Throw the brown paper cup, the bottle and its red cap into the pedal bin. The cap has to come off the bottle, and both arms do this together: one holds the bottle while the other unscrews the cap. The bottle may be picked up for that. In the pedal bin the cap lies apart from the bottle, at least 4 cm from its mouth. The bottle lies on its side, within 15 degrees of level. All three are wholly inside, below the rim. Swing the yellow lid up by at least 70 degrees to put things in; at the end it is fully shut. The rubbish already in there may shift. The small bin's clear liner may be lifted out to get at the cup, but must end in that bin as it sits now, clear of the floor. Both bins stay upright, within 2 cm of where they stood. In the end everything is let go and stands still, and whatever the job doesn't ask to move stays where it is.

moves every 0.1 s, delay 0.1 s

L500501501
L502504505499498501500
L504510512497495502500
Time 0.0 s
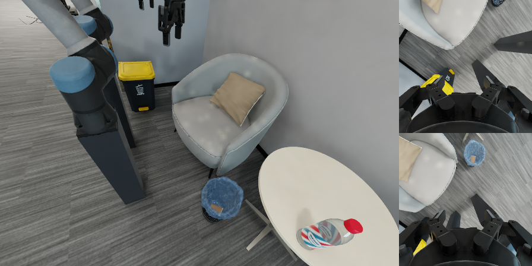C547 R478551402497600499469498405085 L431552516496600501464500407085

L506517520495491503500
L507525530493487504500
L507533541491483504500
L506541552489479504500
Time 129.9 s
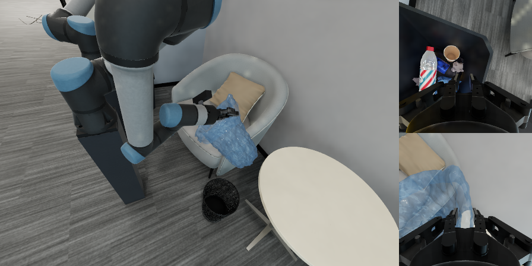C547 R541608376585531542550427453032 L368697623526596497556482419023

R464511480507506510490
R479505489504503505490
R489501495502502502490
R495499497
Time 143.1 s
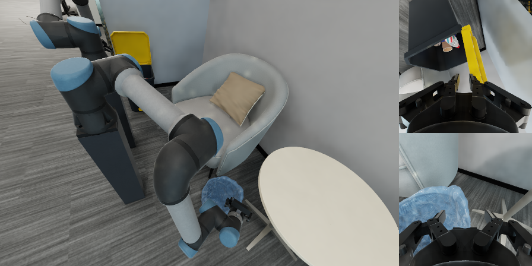C547 R582728332546559566584496446085 L298664652585548522491473596023

L494477523487486489500
L496483516490490492500
L497489510494494495500
L499494506496496497500
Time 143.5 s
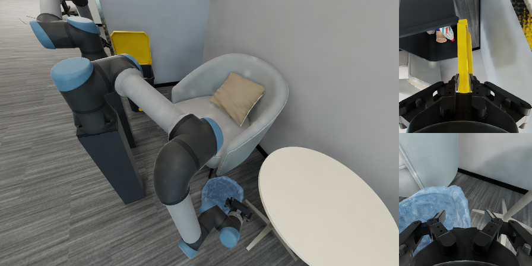C547 R582728332546559566584496446085 L297659657586543526478485596023

L500497503498498498500
L500498501
hold
hold
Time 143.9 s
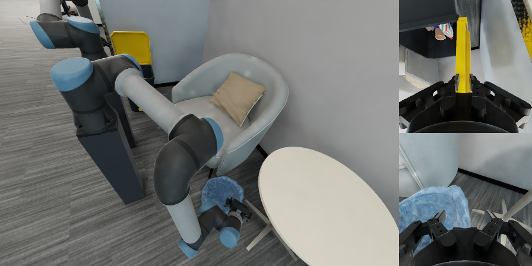C547 R582728332546559566584496446085 L297658658586542527476487596023

hold
hold
L505502502500500500540
L510505503499500500540
L514507505499500500540
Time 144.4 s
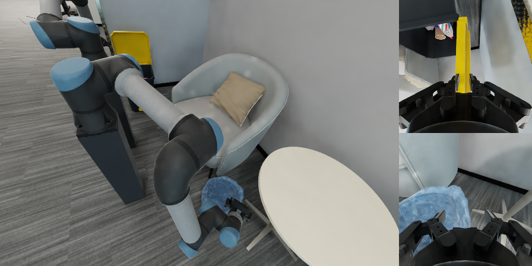C547 R582728332546559566584496446085 L297658658586542527476487596024

L518509505498500500540
L520511505498500500533
L522511505498500500518
L523512504
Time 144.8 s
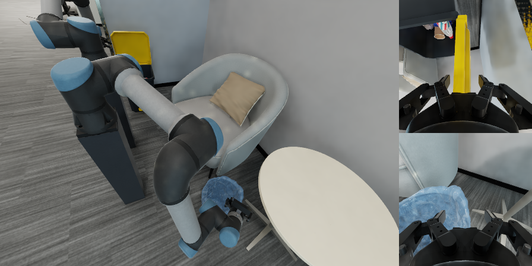C547 R582728332546559566584496446085 L300660659586542527476488596064

L523512502
L522511498502501500492
L521510495505502500492
L518509489508503500491
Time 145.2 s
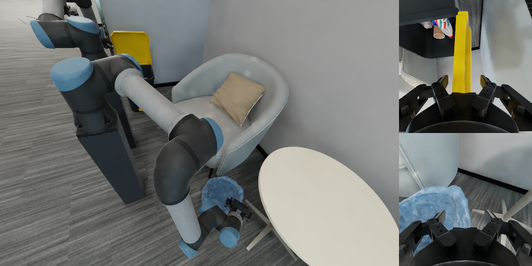C547 R582728332546559566584496446085 L305662660586542527476488596071

L516508485511505500490
L514507482513506500500
L513506480514506500500
L512505479515507500500
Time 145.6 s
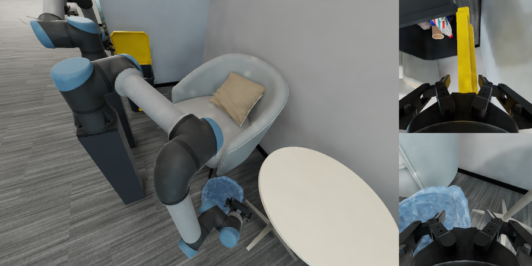C547 R582728332546559566584496446085 L308664657587540528479479595061

L511504479515507500500
L510504480515507500500
L509503480515507501500
L509503481514506501500
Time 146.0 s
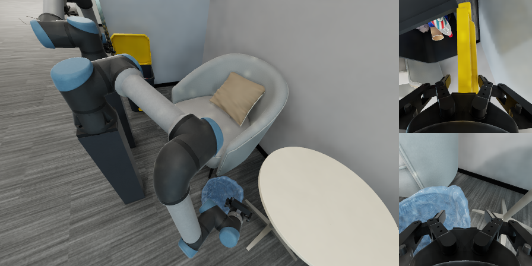C547 R582728332546559566584496446085 L311666652589536527485467593061

L509504481514506501500
L509504481514506501500
L508505481514507502500
L508505481514507502500
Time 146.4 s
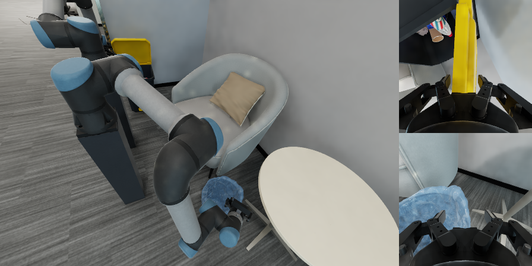C547 R582728332546559566584496446085 L313668647590534527490457590061

L508506482514507502500
L508506482514507502500
L507507483514507502500
L507508483514507503500
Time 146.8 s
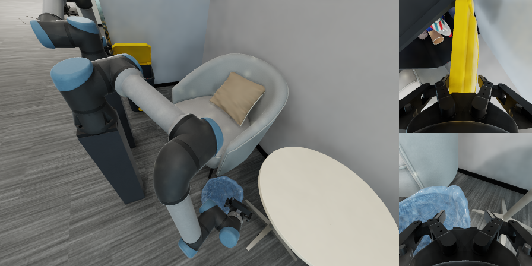C547 R582728332546559566584496446085 L315670642591533525496447584061

L507509482514507503500
L507511482514507503500
L507512482513507503500
L507514482513507504500
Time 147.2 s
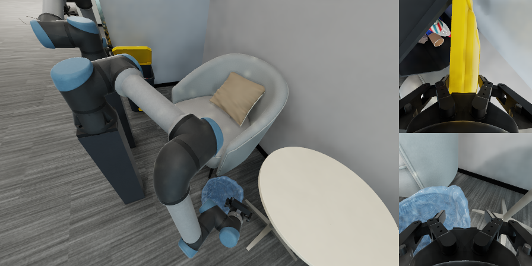C547 R582728332546559566584496446085 L317672639592532524502437577061

L507515482513508504500
L507516482513508504500
L507517482513508504500
L507518482513508504500
